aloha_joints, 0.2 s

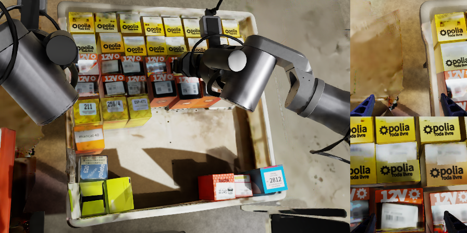R joints -53 -29 65 -79 -26 61 -24, 461 -86 120, 50 5 -87, 7 -100 -1, 70. L joints -26 53 -38 -106 26 63 38, 444 255 188, 56 0 -83, 0 -100 1, 70. Camera 139 210 845, 23 -31 -92, -7 -95 31
[-0.457, 0.924, -0.657, -1.856, 0.452, 1.103, 0.660, 0.68, -0.918, -0.504, 1.137, -1.381, -0.457, 1.067, -0.424, 0.68]

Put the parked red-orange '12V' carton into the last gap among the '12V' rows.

[-0.457, 0.924, -0.657, -1.856, 0.452, 1.103, 0.660, 0.67, -0.793, -0.662, 0.982, -1.550, -0.512, 1.114, -0.518, 0.67]
